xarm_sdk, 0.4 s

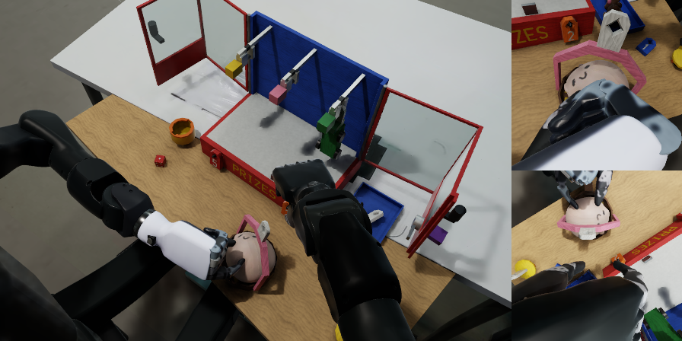R 441 -143 176, -14 11 -98, 52 85 2, 38, tips -22 103 165, -24 160 181, -27 98 112, -47 103 114, -63 103 107. L 353 -110 76, 60 -32 -74, -32 -94 15, 32, tips 48 106 158, 49 163 163, 42 111 102, 62 113 95, 78 117 89. Camera 156 -340 821, 40 37 -84, 68 -74 0
right.set_servo_cartesian([441.0, -143.4, 175.6, 179.0, -10.0, 148.8])
right.set_gripper_position(456)
right.move_thumb(-22.4, 102.8, 164.9)
right.move_index(-24.5, 160.2, 181.3)
right.move_middle(-27.0, 97.7, 112.0)
right.move_ring(-46.5, 102.7, 113.6)
right.move_little(-63.5, 102.8, 107.3)
left.set_servo_cartesian([352.5, -110.5, 75.5, 168.2, -41.3, -10.9])
left.set_gripper_position(377)
left.move_thumb(48.0, 106.5, 158.4)
left.move_index(49.5, 162.9, 162.6)
left.move_middle(41.9, 110.8, 102.4)
left.move_ring(61.7, 113.0, 95.2)
left.move_little(77.5, 117.3, 89.1)

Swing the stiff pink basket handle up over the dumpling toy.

right.set_servo_cartesian([432.3, -143.5, 172.1, 179.4, -10.3, 149.0])
right.set_gripper_position(530)
right.move_thumb(-22.3, 103.4, 164.7)
right.move_index(-24.5, 159.9, 181.3)
right.move_little(-63.4, 102.8, 107.1)
left.set_servo_cartesian([353.3, -108.4, 72.5, 169.6, -40.2, -11.3])
left.set_gripper_position(346)
left.move_thumb(48.0, 106.2, 158.4)
left.move_index(49.5, 163.1, 162.6)
